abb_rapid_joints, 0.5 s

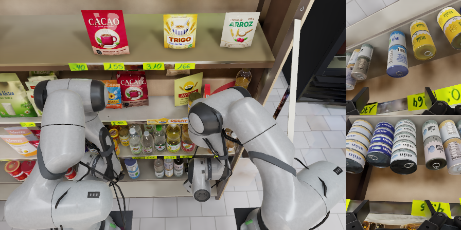R joints 32 71 5 -121 -143 117 0, 408 -118 -360, 76 -6 -64, 4 100 -4, 88. L joints 4 67 6 -131 -156 122 7, 376 332 -360, 59 -21 -78, 40 91 6, 88. Camera -197 34 872, 61 -2 -80, -3 -100 0
T_ROB_R: MoveAbsJ [32.2,71.0,5.5,-120.6,-143.3,117.3,0.0], vmax, fine, tool0;
T_ROB_R: g_MoveTo 88.4;
T_ROB_L: MoveAbsJ [3.7,67.4,6.4,-130.8,-155.6,122.4,7.4], vmax, fine, tool0;
T_ROB_L: g_MoveTo 88.4;

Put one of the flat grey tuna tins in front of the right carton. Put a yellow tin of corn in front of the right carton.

T_ROB_R: MoveAbsJ [31.5,83.5,3.4,-105.8,-148.0,121.9,0.7], vmax, fine, tool0;
T_ROB_R: g_MoveTo 88.1;
T_ROB_L: MoveAbsJ [11.4,78.3,4.5,-117.6,-154.6,122.4,3.6], vmax, fine, tool0;
T_ROB_L: g_MoveTo 88.0;
